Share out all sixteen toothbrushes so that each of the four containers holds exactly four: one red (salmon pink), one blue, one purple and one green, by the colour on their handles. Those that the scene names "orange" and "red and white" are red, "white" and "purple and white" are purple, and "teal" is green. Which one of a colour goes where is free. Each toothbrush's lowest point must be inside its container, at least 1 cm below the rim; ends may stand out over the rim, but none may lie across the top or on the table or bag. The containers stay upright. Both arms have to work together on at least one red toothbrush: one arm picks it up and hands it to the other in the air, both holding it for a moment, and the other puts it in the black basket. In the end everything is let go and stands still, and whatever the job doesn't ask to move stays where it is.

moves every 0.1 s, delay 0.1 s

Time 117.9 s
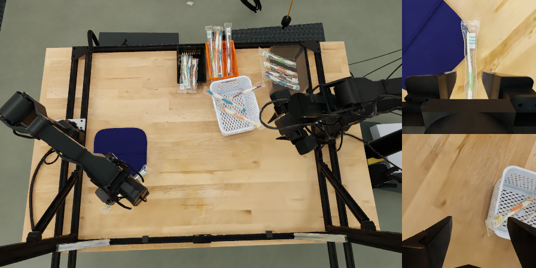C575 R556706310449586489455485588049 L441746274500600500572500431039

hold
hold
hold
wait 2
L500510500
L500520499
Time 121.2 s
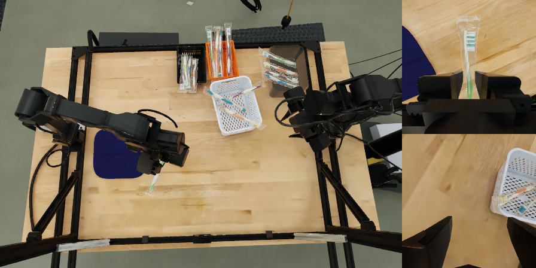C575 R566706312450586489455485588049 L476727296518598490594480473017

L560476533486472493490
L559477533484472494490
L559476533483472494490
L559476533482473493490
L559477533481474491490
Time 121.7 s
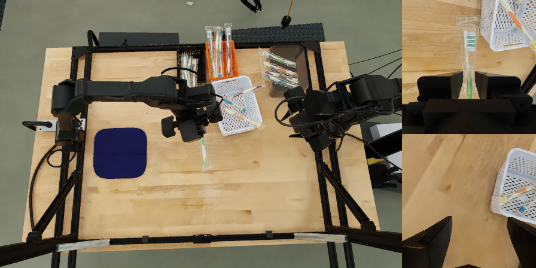C575 R566706312450586489455485588049 L506717315537591480591469528017

L557486531481477489490
L556497529482480487490
L543522522484484494490
L531541516485486501490
L515548509488490506490
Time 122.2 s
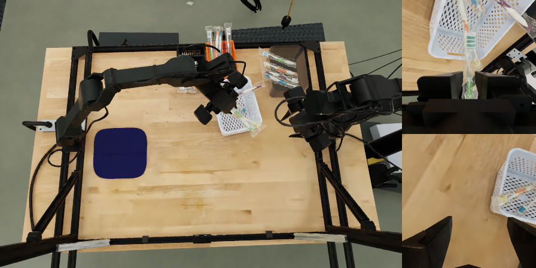C575 R566706312450586489455485588049 L530718331559576474568471567017

L506545503491493508490
L502531500495497506490
L501520499498499502490
L501508500499500500514
L501505501500500500510
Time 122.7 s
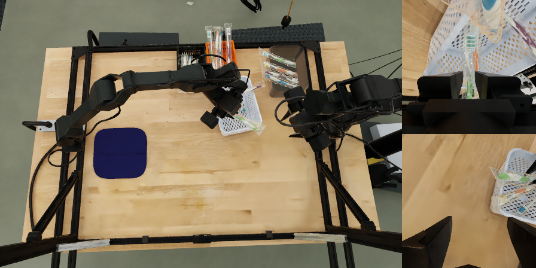C575 R566706312450586489455485588049 L533735332555578470563484576018

L500500500500500500508
hold
hold
hold
hold
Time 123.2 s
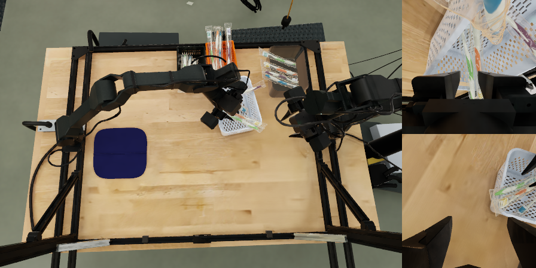C575 R566706312450586489455485588049 L533736332555578470563485576027

L491488505
L482477509501500500500
L465470510504500501523
L451470507506500501523
L441480501508499502515
L438489496508499501500
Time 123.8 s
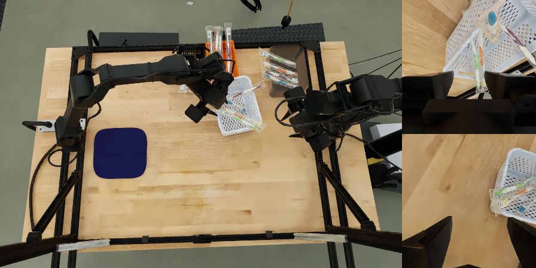C575 R566706312450586489455485588049 L517724335554580475563481575049

L436497489509500501500
L436502487509500501500
L437504484509500502500
L437505485509499502500
L436505485509499502500
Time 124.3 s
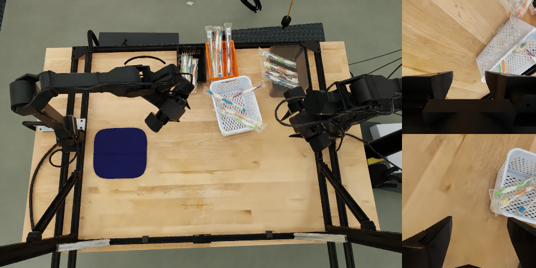C575 R566706312450586489455485588049 L486721328552585488564471571050

L436505485508500501500
L437505485507500501500
L437505485507499502500
L449504489505499501500
L461503491
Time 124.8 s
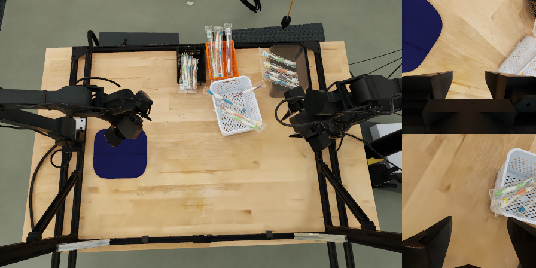C575 R566706312450586489455485588049 L455722319550587500565463567050

L480501495
L493501498
hold
hold
hold
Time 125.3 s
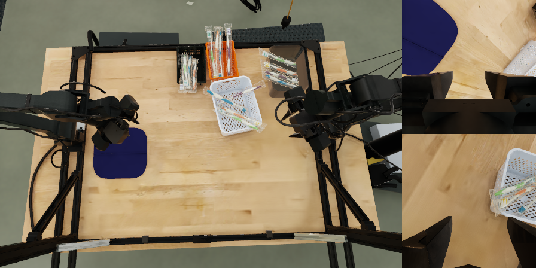C575 R566706312450586489455485588049 L448722317550587500565462567050

hold
hold
hold
hold
hold
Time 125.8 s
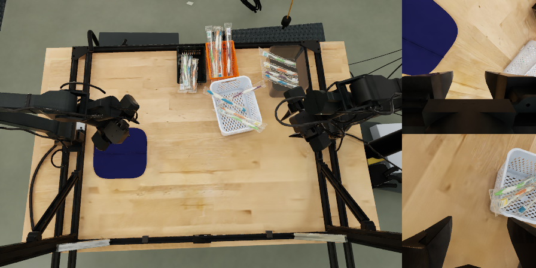C575 R566706312450586489455485588049 L448723317550587500565462567050

hold
hold
hold
hold
hold
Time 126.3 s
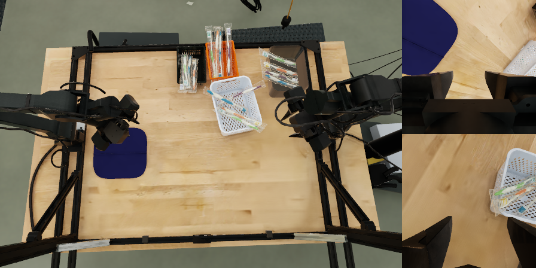C575 R566706312450586489455485588049 L448723317550587500565462567050

done
